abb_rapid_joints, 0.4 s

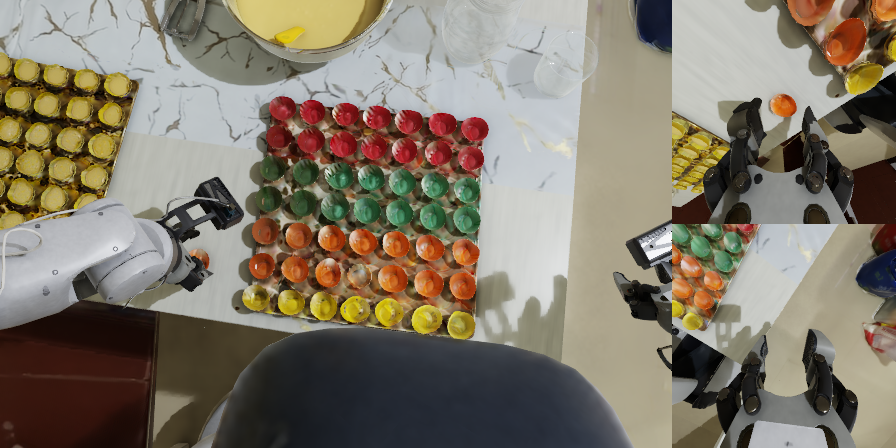R joints -12 14 -4 -126 -18 -7 32, 349 -352 152, 52 29 -81, 56 -82 7, 52. L joints 15 -17 13 -123 21 10 -53, 282 261 52, 12 -12 -99, -70 -72 0, 51. Camera 184 29 980, 19 3 -98, 15 -99 0
T_ROB_R: MoveAbsJ [-11.5,14.1,-3.7,-125.8,-18.5,-7.2,31.8], vmax, fine, tool0;
T_ROB_R: g_MoveTo 51.7;
T_ROB_L: MoveAbsJ [15.0,-17.1,12.7,-123.1,21.2,10.5,-52.8], vmax, fine, tool0;
T_ROB_L: g_MoveTo 51.1;

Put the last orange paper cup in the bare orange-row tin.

T_ROB_R: g_MoveTo 51.8;
T_ROB_L: MoveAbsJ [15.6,-17.3,12.9,-122.4,21.6,10.4,-52.0], vmax, fine, tool0;
T_ROB_L: g_MoveTo 52.2;
